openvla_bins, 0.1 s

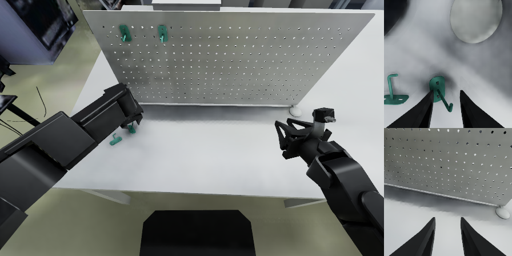R 254 -12 470, -22 -62 76, 97 -20 12, 34. L -231 -12 667, -2 52 85, 81 -49 32, 36. Base. Camera 595, 0 -50 -86

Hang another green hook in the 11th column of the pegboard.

128 128 128 128 128 128 85 128 128 128 128 128 128 84 128 128 128
